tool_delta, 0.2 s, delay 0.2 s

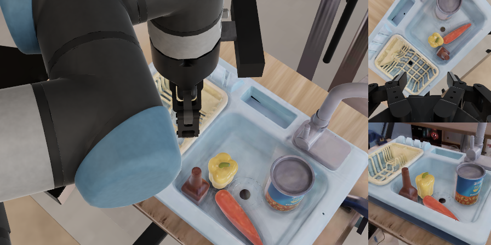R 2 573 323, 1 100 -1, 4 -1 -100, 66. Camera 813, 0 89 46, 100 0 0

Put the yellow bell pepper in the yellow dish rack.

R560523598500499517500
